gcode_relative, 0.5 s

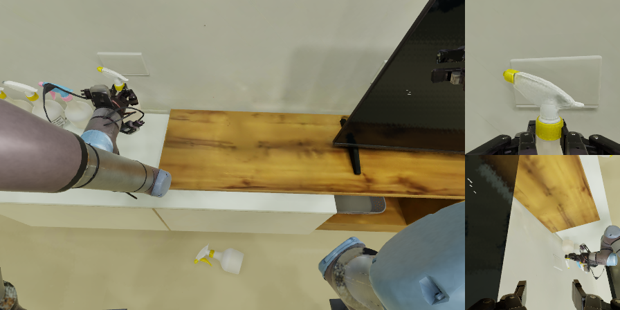R 425 -384 907, 50 72 -49, -82 57 0, 55. L 706 345 602, 97 7 -25, 7 -100 -3, 29. Camera 74 9 1187, 53 -4 -85, -4 -100 2

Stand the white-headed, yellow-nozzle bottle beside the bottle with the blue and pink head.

T1 G91 G1 X0.0 Y0.0 Z0.0 A0.0 B0.0 C0.0 S55.3
T2 G91 G1 X-2.4 Y21.8 Z-3.7 A0.0 B-1.0 C2.6 S0.0
